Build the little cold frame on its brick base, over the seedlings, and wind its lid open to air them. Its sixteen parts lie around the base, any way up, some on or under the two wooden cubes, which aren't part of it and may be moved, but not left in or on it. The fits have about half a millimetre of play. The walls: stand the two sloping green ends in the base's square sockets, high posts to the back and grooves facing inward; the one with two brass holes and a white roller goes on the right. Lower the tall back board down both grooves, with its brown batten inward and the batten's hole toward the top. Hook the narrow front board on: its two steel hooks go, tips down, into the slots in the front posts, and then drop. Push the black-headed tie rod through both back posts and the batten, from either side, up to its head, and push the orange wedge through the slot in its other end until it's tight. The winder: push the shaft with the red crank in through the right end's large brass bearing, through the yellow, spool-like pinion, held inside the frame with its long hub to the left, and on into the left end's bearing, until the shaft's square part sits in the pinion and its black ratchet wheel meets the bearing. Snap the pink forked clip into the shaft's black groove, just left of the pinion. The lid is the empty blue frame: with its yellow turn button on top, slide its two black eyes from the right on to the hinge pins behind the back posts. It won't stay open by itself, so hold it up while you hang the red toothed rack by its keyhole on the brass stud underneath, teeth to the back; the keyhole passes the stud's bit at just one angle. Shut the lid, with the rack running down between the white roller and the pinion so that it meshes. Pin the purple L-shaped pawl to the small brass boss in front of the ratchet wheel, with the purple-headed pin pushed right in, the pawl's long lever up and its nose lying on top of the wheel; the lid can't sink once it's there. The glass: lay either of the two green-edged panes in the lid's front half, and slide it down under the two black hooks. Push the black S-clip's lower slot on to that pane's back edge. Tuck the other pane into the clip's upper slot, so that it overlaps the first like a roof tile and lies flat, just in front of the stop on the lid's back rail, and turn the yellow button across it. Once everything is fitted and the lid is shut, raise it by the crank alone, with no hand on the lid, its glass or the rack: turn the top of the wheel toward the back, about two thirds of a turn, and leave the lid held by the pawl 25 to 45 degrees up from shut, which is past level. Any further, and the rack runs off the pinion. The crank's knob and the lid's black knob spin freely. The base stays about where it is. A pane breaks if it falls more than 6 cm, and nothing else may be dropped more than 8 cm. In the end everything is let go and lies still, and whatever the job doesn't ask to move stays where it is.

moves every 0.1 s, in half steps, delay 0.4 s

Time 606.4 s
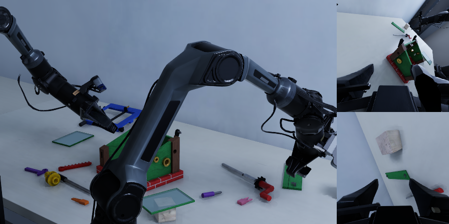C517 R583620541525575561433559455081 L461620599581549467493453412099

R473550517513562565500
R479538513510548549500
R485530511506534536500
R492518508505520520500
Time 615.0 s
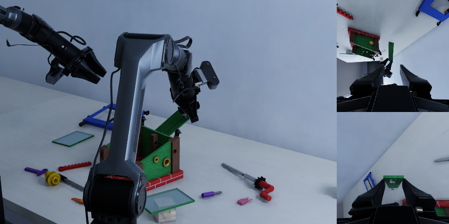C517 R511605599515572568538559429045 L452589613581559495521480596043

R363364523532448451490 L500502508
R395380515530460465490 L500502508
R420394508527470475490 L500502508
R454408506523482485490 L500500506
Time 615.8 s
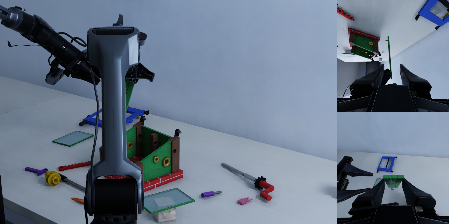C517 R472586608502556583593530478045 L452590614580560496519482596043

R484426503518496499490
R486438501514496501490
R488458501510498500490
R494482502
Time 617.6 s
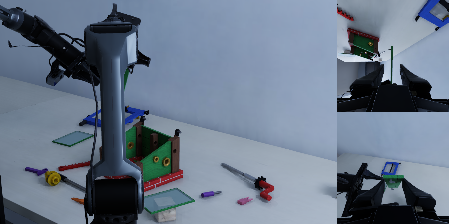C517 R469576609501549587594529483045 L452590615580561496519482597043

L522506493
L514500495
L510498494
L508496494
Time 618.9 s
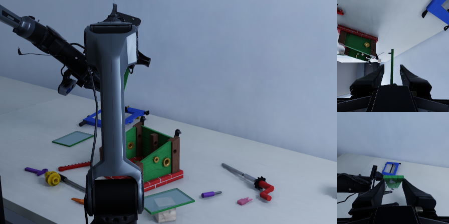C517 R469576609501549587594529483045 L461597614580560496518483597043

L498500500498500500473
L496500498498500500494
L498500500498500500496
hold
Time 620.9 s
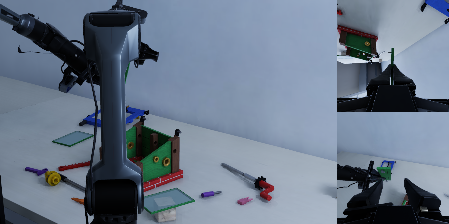C517 R478569593505550586595523481056 L461593612581559495524475594005

R575544361479504489500 L514490417592578496496
R565550359478504491500 L512500418590580496495
R549560358478504495500 L510506420588580496495
R539568358478502497500 L508512422586582494495
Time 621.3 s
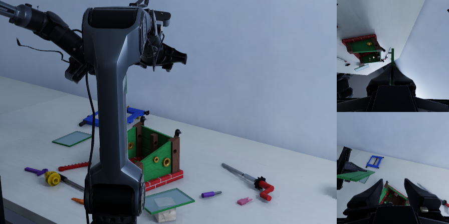C517 R496571574514557581596511475056 L464585599580558489552440562005

R524568373480502499500 L506518422584584492495
R515566389482500501500 L506522424582586492495
R506552420486500503500 L504526426581588490495
R501540444490500504500 L503528430581588490495
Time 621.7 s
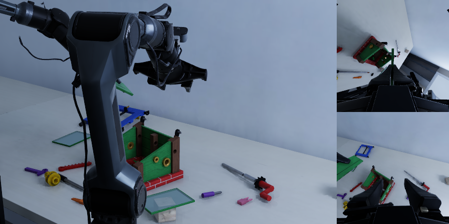C517 R506577554520563575596503472056 L466586586575563481565425509005

R497522470494500504500 L501534432577590488495
R497510484 L501540434575592490495
R496504492 L501548434571594489495
R496504494 L503556436568596491495
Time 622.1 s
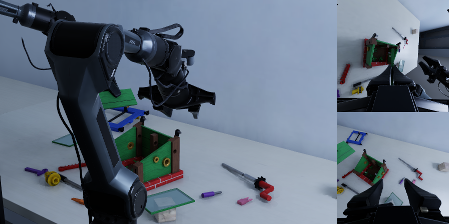C517 R510588535521571568596500471056 L467590574566570473551431448005

R496504494 L503568438565598491495
R496504494 L503574438562600493495
R496504494 L505588444554598495495
R498502496 L508598448550596498495
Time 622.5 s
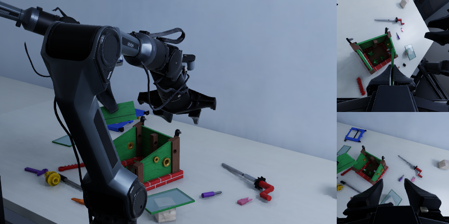C517 R510590532521572566596499471056 L467597561553579468502461408005

L514596465538578502495
L517590477530562503495
L522564497518538501495
L525540511512522499495
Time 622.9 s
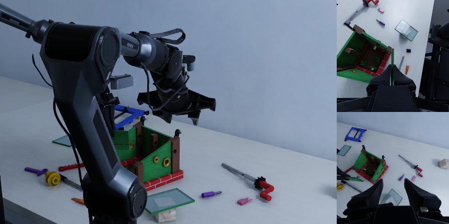C517 R510590531520572566596500471056 L467608551537587467456485411005

L525518515508510496495
L521506515506506496495
L514500511504504496495
L510498510
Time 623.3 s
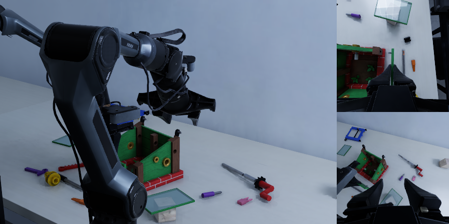C517 R510590531520573566596500471056 L468624546520593469426494433005

L506498508
L506500506
L504500506
L506500506
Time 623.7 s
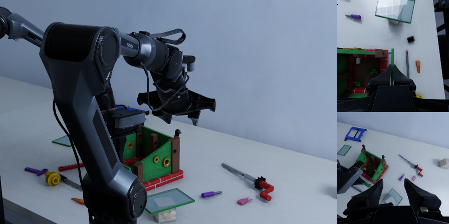C517 R510590531520573566596500471056 L471626547520593470424496435005

L504500506
L502500504
hold
hold
hold
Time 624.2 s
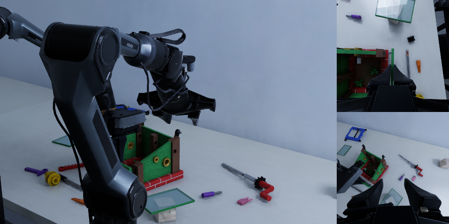C517 R510590531520573566596500471056 L471626547520593470423496436005

L504498504
L506498506
L508500508
L508500508
L504502504
L502500502
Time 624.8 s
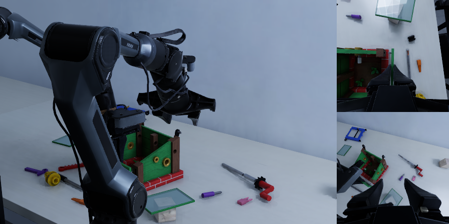C517 R510590531520573566596500471056 L472626548520593471423497436005

hold
hold
hold
hold
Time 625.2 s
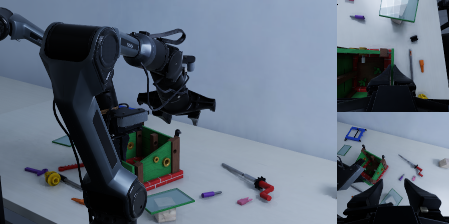C517 R510590531520573566596500471056 L473626549521593471423498436006

hold
L498502500
hold
L500502502
L504500504
L506500506
L506500506502500500495
L502500504
hold
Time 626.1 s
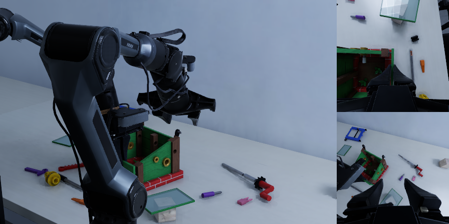C517 R510590531520573566596500471056 L474626549522593471423498436005

hold
hold
L502498502
L504498504
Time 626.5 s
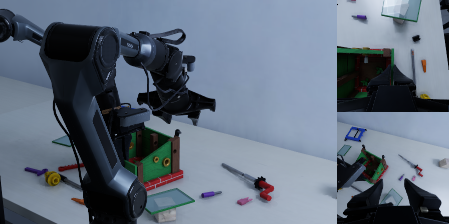C517 R510590531520573566596500471056 L474626550521593472423498436005

L506500504
L506500506
L506502504
L506504502500498498495
L504506500
L502510498
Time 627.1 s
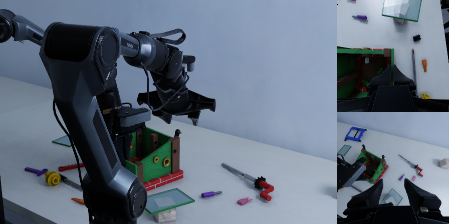C517 R510590531520573566596500471056 L475626551521594472423499437005

L500512498498498500495
L498514498
L498512498
L498510498
L500508498
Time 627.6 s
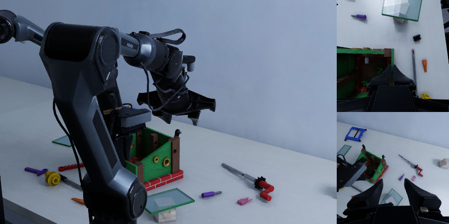C517 R510590531520573566596500471056 L475626551521594472423498437005

L500508498
L498508498
L498504498
hold
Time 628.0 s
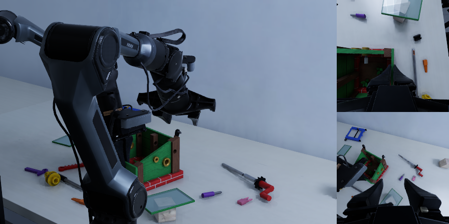C517 R510590531520573566596500471056 L475627551521594472423498437005

hold
hold
L498502498500500500514
L498500498500500500512
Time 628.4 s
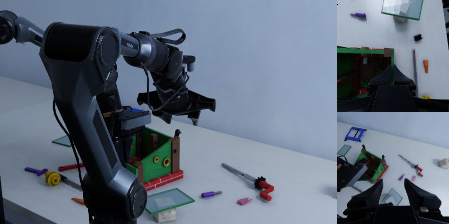C517 R510590531520573566596500471056 L475628551521593471423498436005

L498498500500502502508
L500492502
R488502509500492498500 L498478506
R475502519500486498500 L496466510
R446510535500470498500 L489444523502496498500
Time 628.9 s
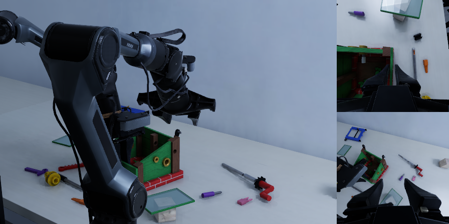C517 R510590531520573566596500471056 L474629551520594471423497436017

R424516550500458500500 L484422535502490494500
R397530565498444500488 L471408561502472490500
R378538572498436500488 L458406580503456488500
R367552568498434498494 L439408603501434486500
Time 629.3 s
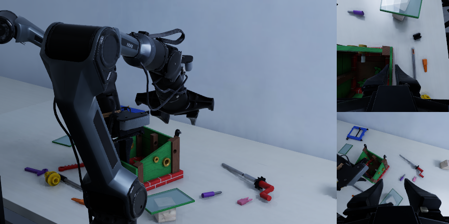C517 R508590532517573567597500475056 L473628551520594471423496436017

R363562560496434498500 L426410619501420482500
R366576546492436496500 L414414624501410474500
R368586536490438494500 L404416624501406470500
R375600522488440491500 L390424615500402466500
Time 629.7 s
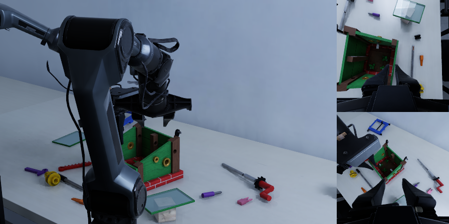C517 R490596541495574567600500507045 L468615560529593475435500424017

R381608512488442489500 L381428606498402464500
R398602501488448489500 L386440591498410462500
R412596498488454489500 L390448577498418464500
R436572497492466492500 L417460556499438470500
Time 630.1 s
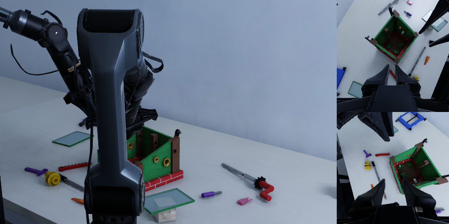C517 R470607548475577558592501539045 L454603577545589491474504404017

R456554498494476494500 L438470539501454476500
R476530499498488496500 L469478525505474486500
R488516501 L485482513504488492500
R496510504 L498484510506496496500
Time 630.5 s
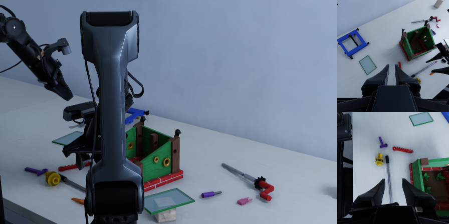C517 R451625548462583540574501568045 L432594593559579520531501405017

R498508504 L500484508506498496500
R498508502 L500486506504500496500
R498508502 L500486506
R498506502 L502488506
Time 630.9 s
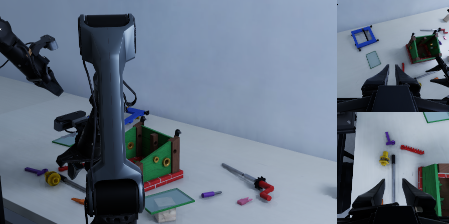C517 R447629547461585536568500573045 L426593595560575528545497411017

L502492502
L502492502
L502494502
L502496502
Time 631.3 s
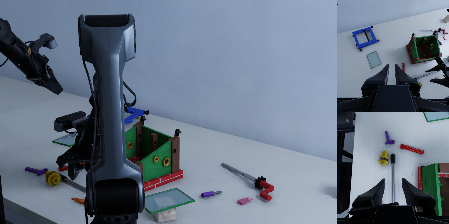C517 R447630548461585536568500573045 L426592596560574529546498411017

L502496502
L502496500
hold
hold
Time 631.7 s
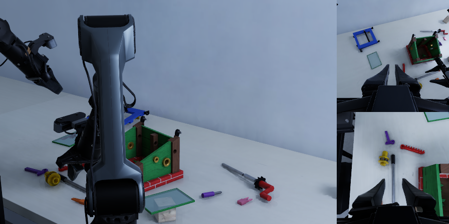C517 R447630548461585536568500573045 L426592596561574530546498411017

hold
hold
R496508502
R492514506
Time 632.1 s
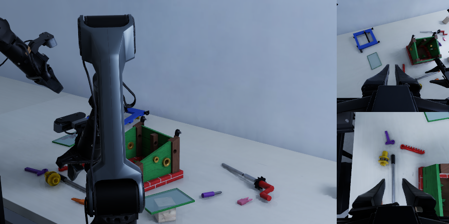C517 R447630548461585536568500573045 L426591596561573530545498411017

R488526509
R483534513
R483534515
R485530513
R490520510
R494514508
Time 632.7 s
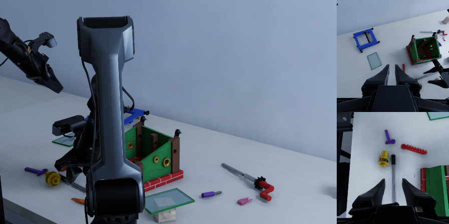C517 R445633549461585536568500573045 L426591596561573530545498411017

R496508504
hold
hold
hold
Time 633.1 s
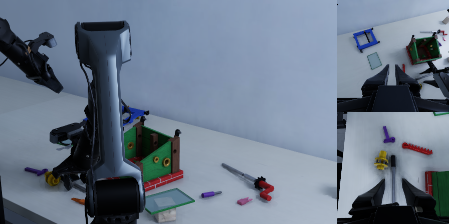C517 R443638551462585536569500573045 L426591596561573530546498411017

R500500500498498502460
R500500500498498502460
R500500498498500502471
R500500496498498502491
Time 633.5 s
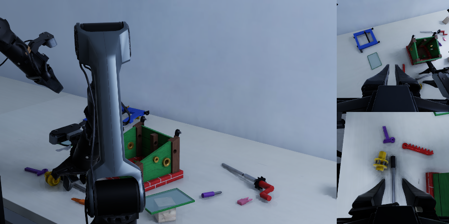C517 R443639551462585537569500573045 L426591596561573530546498411017

R500500496498498502493
R500500496498500502493
R500500496500500500493
hold
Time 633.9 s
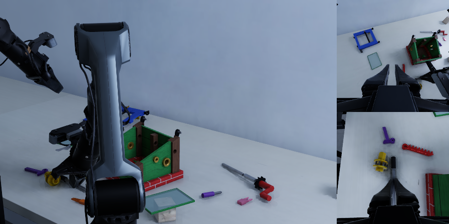C517 R443639552461585537568499573008 L426591596561573530546498411017

hold
R500494498 L502502502494492498532
R500486498 L506502502486486495532
R502470500 L512504505470468491518
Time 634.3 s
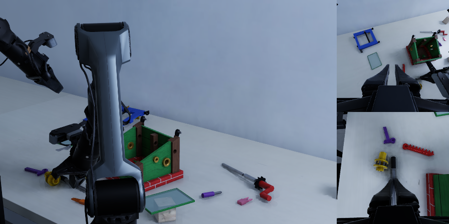C517 R443639551461585536568500573008 L426591596561573530546498411017

R502452502 L520508507457456486500
R503424518508502500493 L526516509439440483500
R504404536516502501493 L528520509429430481500
R509392565524500499493 L530522509423422478500
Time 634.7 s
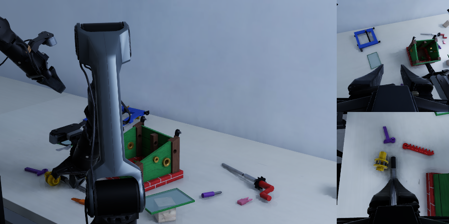C517 R443639551461585535568501573008 L426590597561573531551494414047

R514388587530498497493 L530522509421418478500
R523394615534498492493 L532524510421414480500
R530402634539498488493 L530526509423414482500
R541418644537496482493 L530528509425412484500
